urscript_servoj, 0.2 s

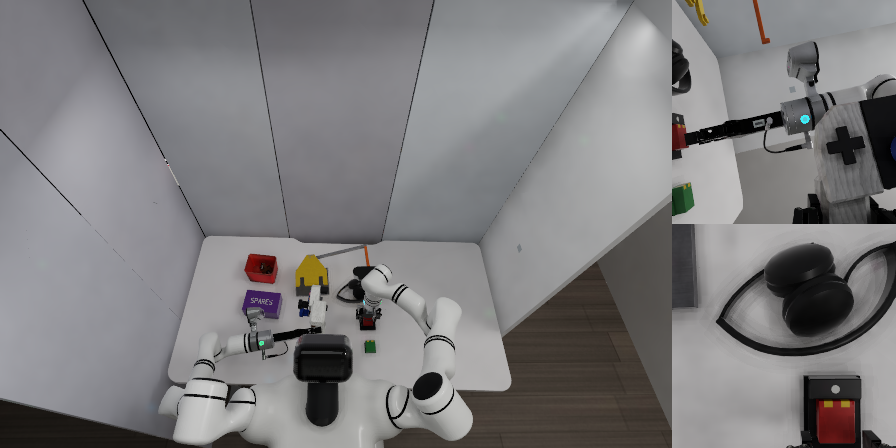R joints 55 100 -126 -64 -121 -81 224, 351 -156 58, -1 1 -100, 2 -100 -1, 46. L joints -6 -109 102 54 53 85 -133, 253 21 218, 14 -99 5, -23 2 97, 37. Camera -121 -16 1337, 57 -2 -82, -1 -100 1
servoj([0.9520, 1.7452, -2.2009, -1.1103, -2.1144, -1.4134, 3.9103]) # right
rq_move(66) # right
servoj([-0.1065, -1.9060, 1.7864, 0.9464, 0.9213, 1.4880, -2.3145]) # left
rq_move(101) # left

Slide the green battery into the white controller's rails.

servoj([0.9020, 1.7014, -2.2088, -1.2751, -2.1229, -1.4728, 3.9956]) # right
rq_move(64) # right
rq_move(255) # left
